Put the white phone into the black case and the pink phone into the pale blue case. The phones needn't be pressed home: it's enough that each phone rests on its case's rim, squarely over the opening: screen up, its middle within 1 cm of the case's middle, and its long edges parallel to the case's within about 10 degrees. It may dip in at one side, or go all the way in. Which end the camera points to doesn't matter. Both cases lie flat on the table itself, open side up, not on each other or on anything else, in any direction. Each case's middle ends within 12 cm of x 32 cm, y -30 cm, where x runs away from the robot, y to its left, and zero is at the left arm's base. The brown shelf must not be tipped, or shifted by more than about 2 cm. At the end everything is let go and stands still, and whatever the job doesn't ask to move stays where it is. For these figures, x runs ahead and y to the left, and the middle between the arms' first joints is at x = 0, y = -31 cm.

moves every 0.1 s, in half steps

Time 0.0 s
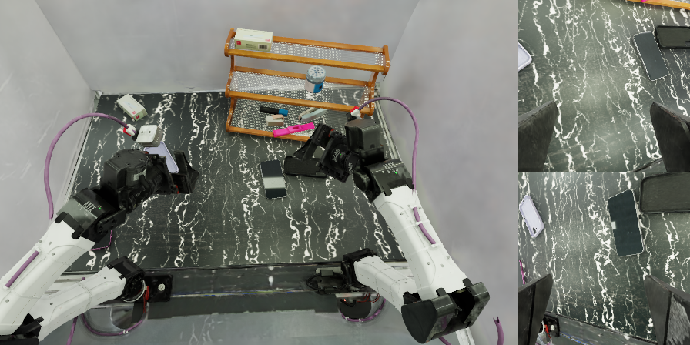C559 R537669361461561570578562489091 L458666348533547582594473478092

R502508507497510497500 L491508510496496501500
R507516514493520494500 L484518521491490502500
R508528523487532493500 L474528535485484502500
R513534530484542490500 L468536543481482503500
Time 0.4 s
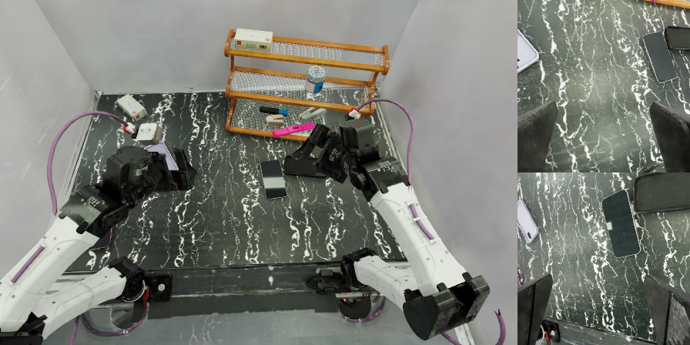C559 R537672362468564569579559482091 L455669351527551581595475484092

R520536534482552489500 L464540549477480502500
R523532537485556488500 L464536550477478500500
R527520540487560488500 L465530555480478499500
R528512545488560491500 L464520559480478497500
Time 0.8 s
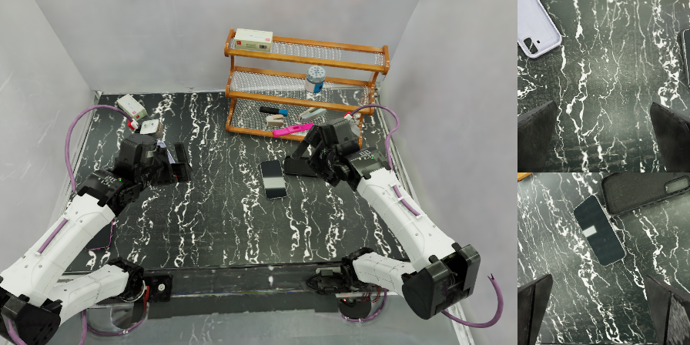C559 R538681366487575565576549458091 L449681359514566574598479500092

R528512545488562491500 L463510563485476496500
R528518543486562490500 L462508564484476498500
R528520536486560492500 L464514565482476499500
R526522536484560492500 L462518564480476499500
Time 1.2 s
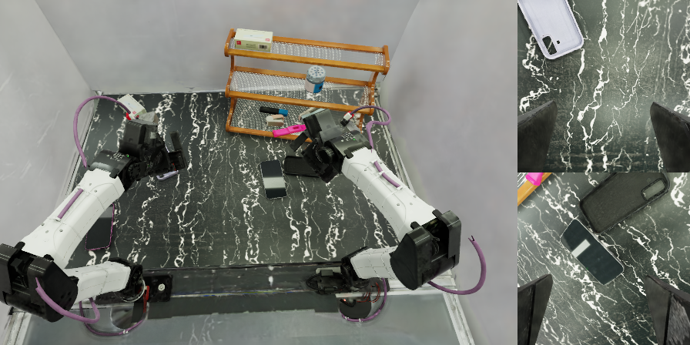C559 R540686373507581558564541435091 L442687368504575566597482515092

R529522532484560492500 L460520566480476499500
R527522532484558492500 L456522563480476499500
R528524528481558493500 L456522563479476501500
R530526527481558493500 L456522563477476500500
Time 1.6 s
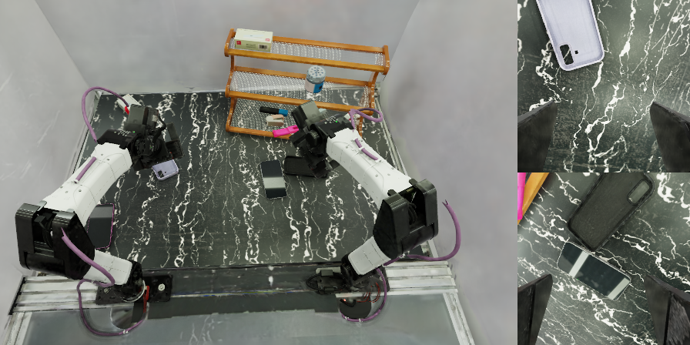C559 R541692378521587545547531417091 L436695378495583555595487529092

R530526527479558494500 L456524563477476502500
R535528526477558494500 L453528562475476502500
R537528524477558494500 L449532559474476504500
R534528519474558495500 L447534558472476505500
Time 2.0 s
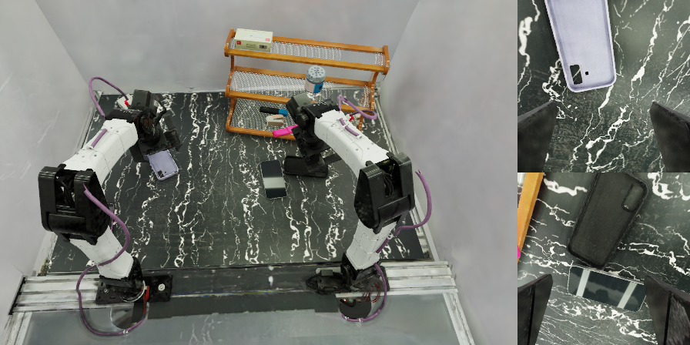C559 R543698385531591529524522405091 L430702389489590542592492539092

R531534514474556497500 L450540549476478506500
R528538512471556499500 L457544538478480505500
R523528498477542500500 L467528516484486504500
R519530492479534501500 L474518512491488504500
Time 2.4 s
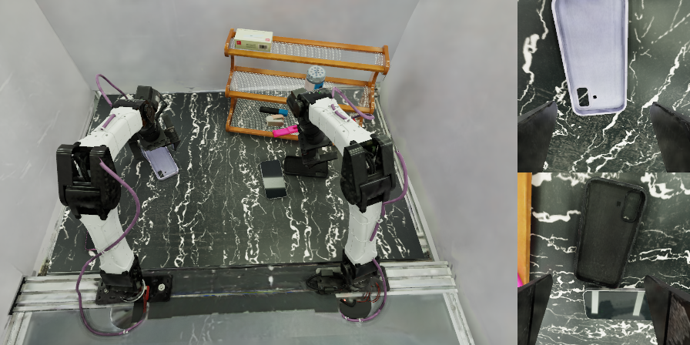C559 R546705390535593512502512401091 L426711394486594529589499546092

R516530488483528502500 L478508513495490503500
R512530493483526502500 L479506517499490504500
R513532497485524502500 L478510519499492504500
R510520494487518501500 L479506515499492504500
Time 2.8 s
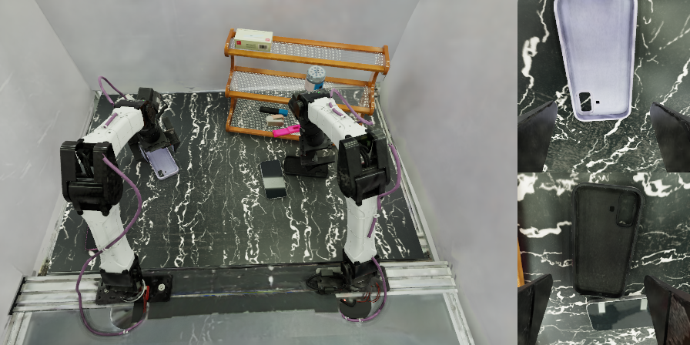C559 R547711391534594503491507401091 L425714394485595526588501548092

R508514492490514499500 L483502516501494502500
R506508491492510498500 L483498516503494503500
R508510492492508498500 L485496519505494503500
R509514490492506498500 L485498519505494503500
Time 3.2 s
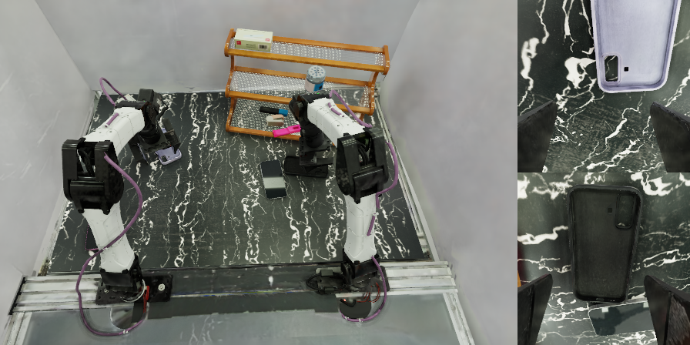C559 R547713391534594501488505401091 L424716395485596525588502548092

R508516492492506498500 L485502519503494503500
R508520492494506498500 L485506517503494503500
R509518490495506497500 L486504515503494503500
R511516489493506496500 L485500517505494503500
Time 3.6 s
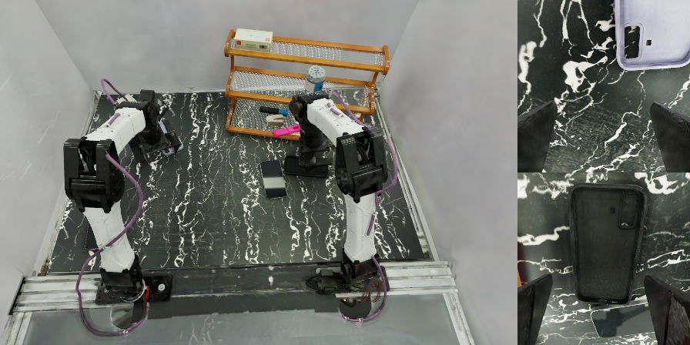C559 R547714392533594501487506401091 L424717395484596525588502548092

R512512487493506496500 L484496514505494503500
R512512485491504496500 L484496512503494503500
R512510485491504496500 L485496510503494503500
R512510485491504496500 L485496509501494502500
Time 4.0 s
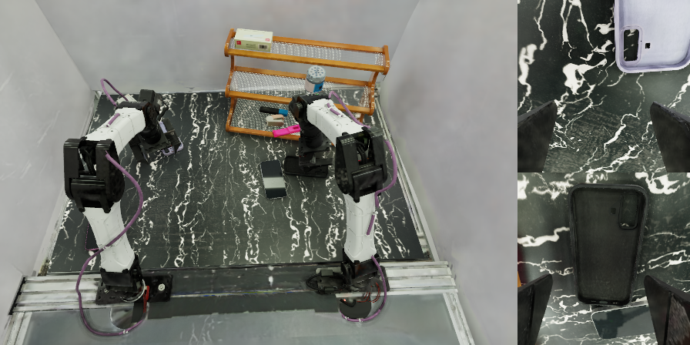C559 R547715392533594501486505401091 L424717396484595526587502548092

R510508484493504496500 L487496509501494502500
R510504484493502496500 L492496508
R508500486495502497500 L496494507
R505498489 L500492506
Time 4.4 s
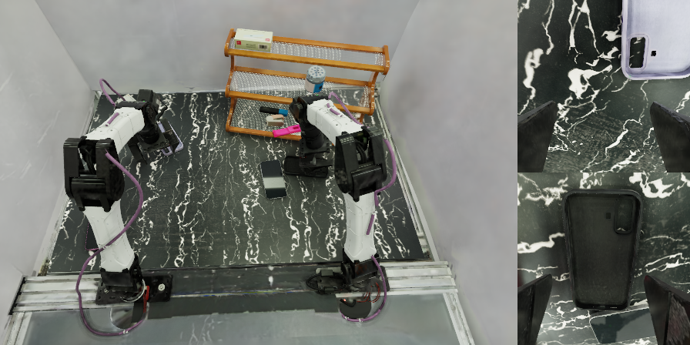C559 R548716391534594498485503401091 L422718397482595525586503550092

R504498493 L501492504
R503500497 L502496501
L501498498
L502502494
